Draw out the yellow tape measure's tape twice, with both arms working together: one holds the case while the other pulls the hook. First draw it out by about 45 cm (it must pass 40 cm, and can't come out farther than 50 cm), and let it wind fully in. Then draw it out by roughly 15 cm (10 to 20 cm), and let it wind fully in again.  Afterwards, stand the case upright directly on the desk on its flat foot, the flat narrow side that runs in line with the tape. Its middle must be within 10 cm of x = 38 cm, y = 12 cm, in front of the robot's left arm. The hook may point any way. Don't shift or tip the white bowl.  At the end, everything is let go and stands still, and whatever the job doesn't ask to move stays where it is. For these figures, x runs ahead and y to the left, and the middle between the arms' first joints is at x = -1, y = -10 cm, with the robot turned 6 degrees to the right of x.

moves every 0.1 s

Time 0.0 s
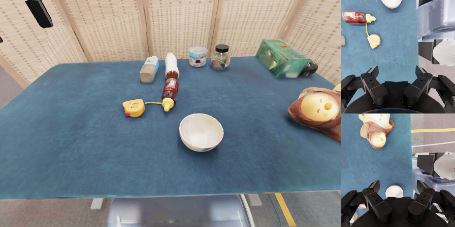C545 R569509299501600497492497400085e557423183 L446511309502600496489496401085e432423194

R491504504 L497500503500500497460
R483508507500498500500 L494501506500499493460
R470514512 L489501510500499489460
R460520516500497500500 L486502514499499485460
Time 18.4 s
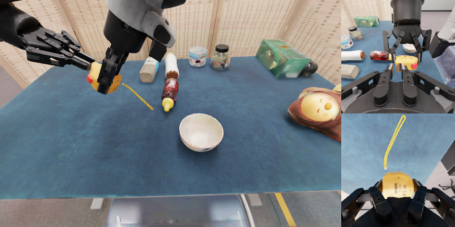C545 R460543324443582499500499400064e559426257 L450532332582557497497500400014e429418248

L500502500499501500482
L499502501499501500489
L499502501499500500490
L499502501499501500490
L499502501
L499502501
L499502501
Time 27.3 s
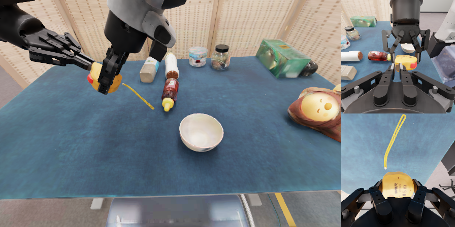C545 R461543325442582499500500400064e559426257 L450533332582556494494498400011e430419251

L500500499502497501490
hold
hold
hold
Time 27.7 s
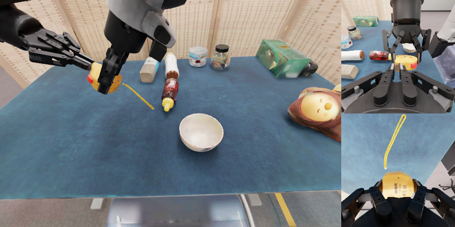C545 R460543324443582499500500400064e559426257 L450533332582557497496500400011e430418249

hold
hold
hold
hold
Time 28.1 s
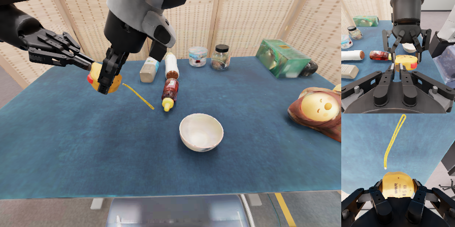C545 R460543324443582500500500400064e559426257 L450533332582557497496500400011e429418249

L496498500
L491495501
L479486501
L466477502
L449465503
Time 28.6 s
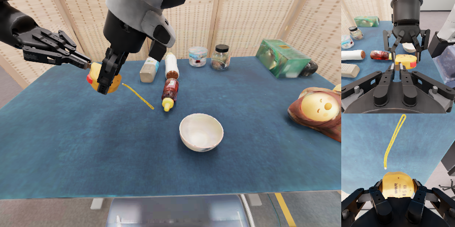C545 R460543324443582500501500400064e559426257 L447531332582557498497500400011e429418248

L437456504
L431451504
L431450504
L442456504
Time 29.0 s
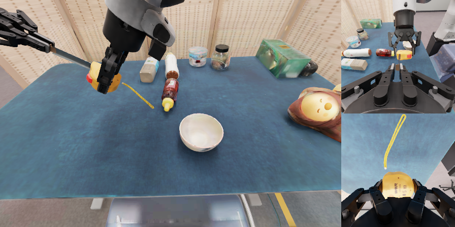C545 R460543324443582500501501400064e559426257 L429520333582557500498502400011e426418246

L453461503497502501490
R500502499 L469472503496503500490
R500502499 L481479502496503499490
R500502499 L496490500496503499490
